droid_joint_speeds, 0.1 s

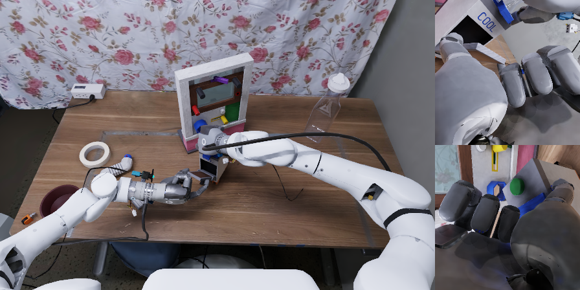R joints 6 -44 -74 -115 -68 18 42, 562 9 179, 58 -30 -76, -47 -88 -1, 70, tips -49 -129 235, -47 -216 236, -13 -144 135, 8 -147 132, 29 -154 129. L joints 36 65 52 -98 137 27 55, 467 80 149, 84 -55 -1, -54 -83 10, 70, tips -68 126 226, -70 210 226, -25 147 126, -5 153 128, 13 161 121. Camera -9 17 968, 59 -1 -81, 1 -100 2

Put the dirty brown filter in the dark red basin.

[0.00, 0.00, 0.00, 0.00, 0.00, 0.00, 0.00, 0.71, 0.000, 0.000, 0.000, 0.000, 0.000, 0.000, 0.000, 0.000, 0.000, 0.000, 0.000, 0.000, 0.000, 0.000, 0.000, 0.01, 0.00, 0.01, 0.02, 0.06, 0.08, -0.04, 0.68, 0.036, 0.088, 0.002, 0.038, -0.099, 0.007, 0.000, 0.000, 0.000, 0.000, 0.000, 0.000, 0.000, 0.000, 0.000]
